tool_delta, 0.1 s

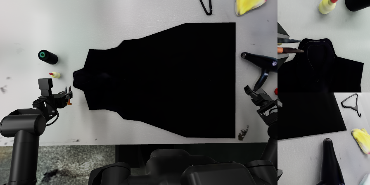R 733 859 30, -7 65 76, 95 26 -14, 100. L -304 875 -9, 21 91 35, 98 -20 -5, 26. Camera 968, 9 100 0, 100 -9 0

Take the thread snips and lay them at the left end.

R502525500490500500503 L493471497509496498474
